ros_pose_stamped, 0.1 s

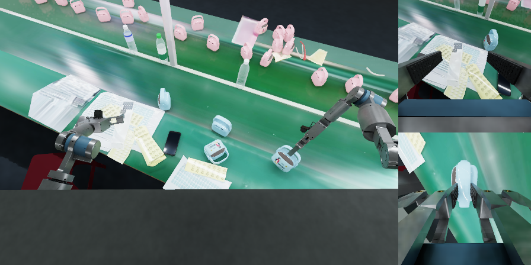R 422 -460 149, -24 30 -92, 59 -71 -38, 23. L 563 409 263, 72 2 -69, 2 -100 -1, 93. Base. Camera 55 0 1015, 48 0 -88, 0 -100 0
right_pose: {position: {x: 0.4224, y: -0.4603, z: 0.1493}, orientation: {x: -0.924, y: -0.330, z: 0.065, w: 0.185}}
right_gripper: {position: 0.0231}
left_pose: {position: {x: 0.5632, y: 0.4088, z: 0.2629}, orientation: {x: -0.919, y: -0.010, z: -0.394, w: 0.009}}
left_gripper: {position: 0.0931}
base: {forward: 0.0000, left: 0.0000, turn_left: 0.000}

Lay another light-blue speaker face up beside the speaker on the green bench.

right_pose: {position: {x: 0.4210, y: -0.4407, z: 0.1496}, orientation: {x: -0.949, y: -0.194, z: 0.046, w: 0.245}}
right_gripper: {position: 0.0000}
left_pose: {position: {x: 0.5632, y: 0.4088, z: 0.2629}, orientation: {x: -0.919, y: -0.010, z: -0.393, w: 0.009}}
base: {forward: 0.0000, left: 0.0000, turn_left: 0.001}
